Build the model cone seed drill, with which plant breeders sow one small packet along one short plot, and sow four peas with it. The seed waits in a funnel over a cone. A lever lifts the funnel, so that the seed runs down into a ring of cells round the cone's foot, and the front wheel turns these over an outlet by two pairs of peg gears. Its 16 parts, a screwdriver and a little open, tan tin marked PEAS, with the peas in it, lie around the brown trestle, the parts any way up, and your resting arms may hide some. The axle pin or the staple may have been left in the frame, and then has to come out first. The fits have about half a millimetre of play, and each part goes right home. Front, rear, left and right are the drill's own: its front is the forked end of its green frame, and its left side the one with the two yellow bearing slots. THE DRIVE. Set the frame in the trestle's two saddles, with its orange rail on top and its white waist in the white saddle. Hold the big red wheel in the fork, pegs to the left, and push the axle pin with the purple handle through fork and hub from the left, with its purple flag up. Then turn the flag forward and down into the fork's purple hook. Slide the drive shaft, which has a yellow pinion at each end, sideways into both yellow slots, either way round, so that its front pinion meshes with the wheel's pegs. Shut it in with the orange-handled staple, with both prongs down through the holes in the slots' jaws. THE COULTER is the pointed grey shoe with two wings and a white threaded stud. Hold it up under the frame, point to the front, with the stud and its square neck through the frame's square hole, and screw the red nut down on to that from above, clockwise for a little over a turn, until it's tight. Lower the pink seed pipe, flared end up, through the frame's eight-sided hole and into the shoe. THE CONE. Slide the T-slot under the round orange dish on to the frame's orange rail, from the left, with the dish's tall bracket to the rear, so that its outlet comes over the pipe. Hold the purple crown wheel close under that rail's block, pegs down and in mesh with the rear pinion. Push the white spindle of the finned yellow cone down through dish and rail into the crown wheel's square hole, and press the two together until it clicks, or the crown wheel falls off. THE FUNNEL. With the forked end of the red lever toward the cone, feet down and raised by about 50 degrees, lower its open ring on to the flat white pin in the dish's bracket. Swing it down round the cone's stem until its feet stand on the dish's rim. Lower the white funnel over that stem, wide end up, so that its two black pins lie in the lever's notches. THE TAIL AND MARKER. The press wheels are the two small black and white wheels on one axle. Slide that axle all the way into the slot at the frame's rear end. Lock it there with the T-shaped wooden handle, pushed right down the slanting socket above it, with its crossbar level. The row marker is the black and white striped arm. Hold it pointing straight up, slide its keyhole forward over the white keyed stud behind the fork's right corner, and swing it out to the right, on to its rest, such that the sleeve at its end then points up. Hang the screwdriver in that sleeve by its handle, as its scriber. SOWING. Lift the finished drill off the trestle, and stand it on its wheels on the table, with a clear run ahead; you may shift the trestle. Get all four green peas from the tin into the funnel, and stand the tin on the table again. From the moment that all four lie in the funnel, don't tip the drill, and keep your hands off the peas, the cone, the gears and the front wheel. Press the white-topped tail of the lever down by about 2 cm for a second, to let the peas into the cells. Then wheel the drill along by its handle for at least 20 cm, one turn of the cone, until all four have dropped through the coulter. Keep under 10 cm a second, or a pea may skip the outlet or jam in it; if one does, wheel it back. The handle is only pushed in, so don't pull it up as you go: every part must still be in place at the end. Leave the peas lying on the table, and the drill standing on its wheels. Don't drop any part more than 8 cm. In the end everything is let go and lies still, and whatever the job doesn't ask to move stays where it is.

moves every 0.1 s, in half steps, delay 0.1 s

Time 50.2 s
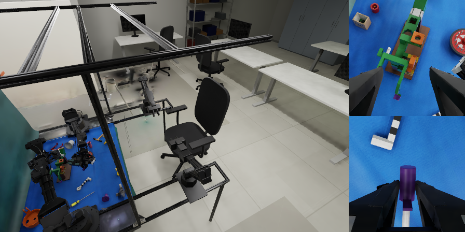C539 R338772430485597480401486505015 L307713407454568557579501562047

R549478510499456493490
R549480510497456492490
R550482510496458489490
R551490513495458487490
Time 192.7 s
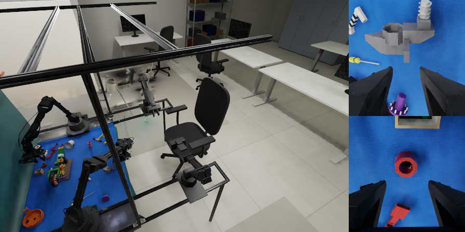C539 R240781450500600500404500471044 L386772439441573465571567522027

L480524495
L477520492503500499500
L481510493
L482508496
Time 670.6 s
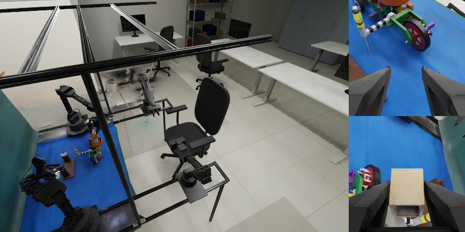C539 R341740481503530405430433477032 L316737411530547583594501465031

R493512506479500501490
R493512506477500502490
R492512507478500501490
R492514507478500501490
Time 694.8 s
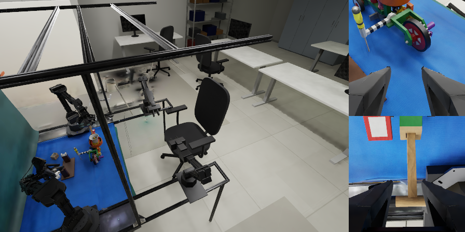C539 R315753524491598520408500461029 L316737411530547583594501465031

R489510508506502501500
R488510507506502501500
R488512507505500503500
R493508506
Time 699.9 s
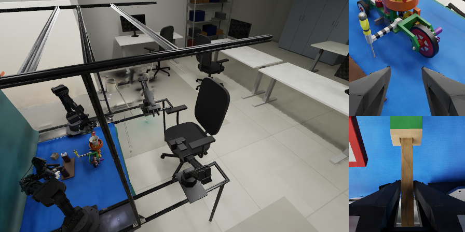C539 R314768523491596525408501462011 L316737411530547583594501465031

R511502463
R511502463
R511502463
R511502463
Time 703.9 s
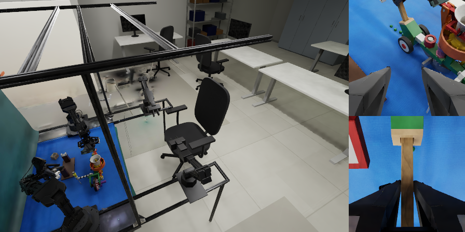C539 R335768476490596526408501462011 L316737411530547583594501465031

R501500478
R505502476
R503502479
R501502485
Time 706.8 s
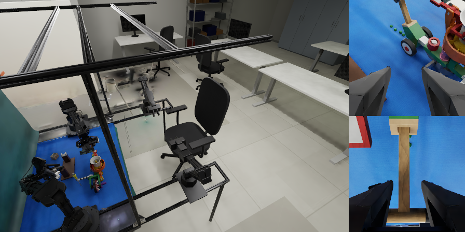C539 R335761472488595529408500461029 L316737411530547583594501465031

R510474487
R504492495
hold
R503504499
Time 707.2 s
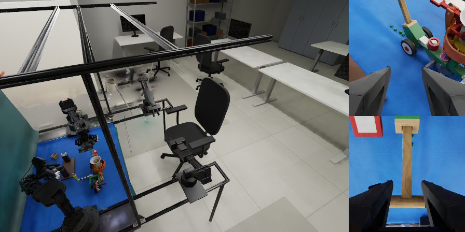C539 R337756470490596526408501460029 L316737411530547583594501465031

R501504498
R502504501
hold
hold
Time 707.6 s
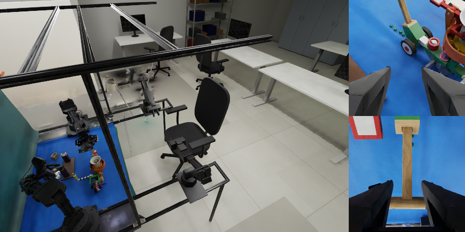C539 R337756470490596527408501461029 L316737411530547583594501465031

hold
hold
hold
hold
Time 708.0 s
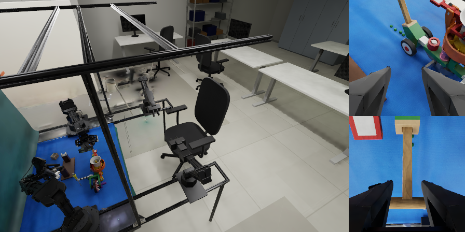C539 R337756470490596527408501461029 L316737411530547583594501465031

hold
hold
hold
hold
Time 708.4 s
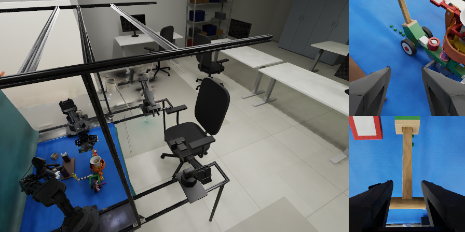C539 R337756470490596527408501461029 L316737411530547583594501465031

hold
hold
hold
hold
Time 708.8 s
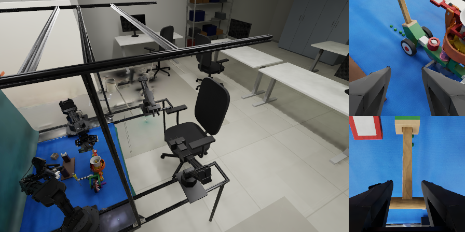C539 R337756470490596527408501461029 L316737411530547583594501465031

done
